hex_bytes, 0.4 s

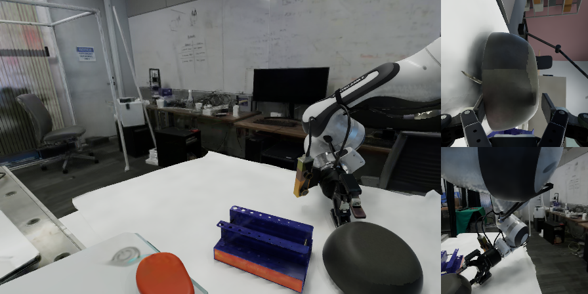R 285 341 432, -7 28 -96, -6 -96 -27, 74. Camera 407, -1 32 95, 100 3 0

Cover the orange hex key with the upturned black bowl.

7FA7457DA8D68037FA004
